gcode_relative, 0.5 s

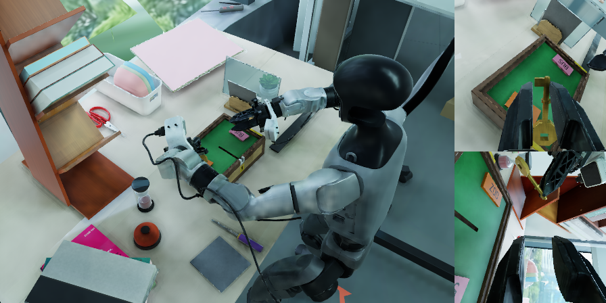R 342 2 159, 58 79 -19, 14 14 98, 26. L 391 108 158, 30 -83 -46, -78 -49 39, 14. Camera -129 679 1012, 38 -52 -76, -81 -59 0

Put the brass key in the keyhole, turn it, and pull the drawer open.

T1 G91 G1 X-2.8 Y32.3 Z8.9 A-27.5 B-10.5 C3.5 S26.5
T2 G91 G1 X16.0 Y-23.9 Z22.3 A-10.5 B3.0 C5.6 S0.0
